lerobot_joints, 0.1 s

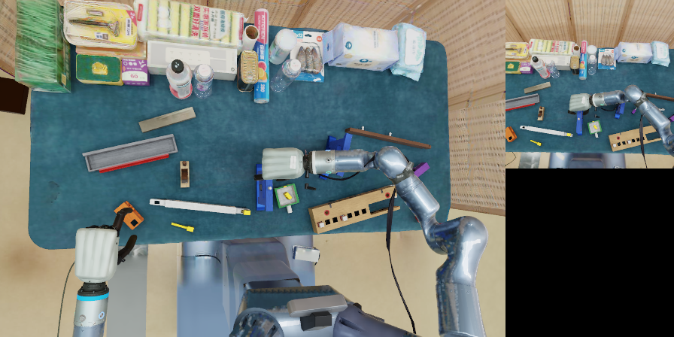R joints 65 -101 61 -47 -42 -56 -86, 355 33 132, -51 3 -86, 1 100 3, 34, tips -19 95 119, -36 122 141, -40 78 98, -55 78 85, -68 79 71. L joints 2 -54 6 -100 99 91 -8, 250 387 220, 40 -50 -77, 90 3 44, 64, tips -4 87 131, 12 137 149, 17 79 86, 33 80 75, 51 81 70. Camera 352 246 948, 4 -20 -98, -1 -98 20
{"right_j1.pos": 64.8, "right_j2.pos": -101.5, "right_j3.pos": 61.1, "right_j4.pos": -46.9, "right_j5.pos": -41.6, "right_j6.pos": -56.0, "right_j7.pos": -86.0, "right_grip.pos": 33, "right_thumb_x.pos": -18.5, "right_thumb_y.pos": 95.1, "right_thumb_z.pos": 118.5, "right_index_x.pos": -35.8, "right_index_y.pos": 122.3, "right_index_z.pos": 140.9, "right_middle_x.pos": -39.7, "right_middle_y.pos": 78.3, "right_middle_z.pos": 98.5, "right_ring_x.pos": -54.5, "right_ring_y.pos": 77.6, "right_ring_z.pos": 84.5, "right_little_x.pos": -68.3, "right_little_y.pos": 79.2, "right_little_z.pos": 70.7, "left_j1.pos": 2.5, "left_j2.pos": -54.4, "left_j3.pos": 5.8, "left_j4.pos": -100.4, "left_j5.pos": 98.6, "left_j6.pos": 91.4, "left_j7.pos": -7.7, "left_grip.pos": 61, "left_thumb_x.pos": -3.6, "left_thumb_y.pos": 86.9, "left_thumb_z.pos": 131.4, "left_index_x.pos": 12.0, "left_index_y.pos": 136.9, "left_index_z.pos": 149.1, "left_middle_x.pos": 16.7, "left_middle_y.pos": 79.3, "left_middle_z.pos": 86.4, "left_ring_x.pos": 32.8, "left_ring_y.pos": 80.2, "left_ring_z.pos": 75.2, "left_little_x.pos": 51.2, "left_little_y.pos": 80.7, "left_little_z.pos": 70.4}

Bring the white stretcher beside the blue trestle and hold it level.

{"right_j1.pos": 60.5, "right_j2.pos": -98.8, "right_j3.pos": 62.2, "right_j4.pos": -52.4, "right_j5.pos": -40.1, "right_j6.pos": -52.2, "right_j7.pos": -81.3, "right_grip.pos": 40, "right_thumb_x.pos": -18.3, "right_thumb_y.pos": 95.5, "right_thumb_z.pos": 117.9, "right_index_x.pos": -35.8, "right_index_y.pos": 121.7, "right_index_z.pos": 140.8, "right_middle_x.pos": -39.7, "right_middle_y.pos": 78.3, "right_middle_z.pos": 98.5, "right_ring_x.pos": -54.5, "right_ring_y.pos": 77.6, "right_ring_z.pos": 84.5, "right_little_x.pos": -68.3, "right_little_y.pos": 79.2, "right_little_z.pos": 70.7, "left_j1.pos": -2.0, "left_j2.pos": -54.9, "left_j3.pos": 6.1, "left_j4.pos": -106.8, "left_j5.pos": 93.9, "left_j6.pos": 82.4, "left_j7.pos": 2.7, "left_grip.pos": 39, "left_thumb_x.pos": -4.8, "left_thumb_y.pos": 93.3, "left_thumb_z.pos": 124.0, "left_index_x.pos": 12.1, "left_index_y.pos": 126.4, "left_index_z.pos": 148.0, "left_middle_x.pos": 16.7, "left_middle_y.pos": 79.3, "left_middle_z.pos": 86.4, "left_ring_x.pos": 32.8, "left_ring_y.pos": 80.2, "left_ring_z.pos": 75.2, "left_little_x.pos": 51.2, "left_little_y.pos": 80.7, "left_little_z.pos": 70.4}
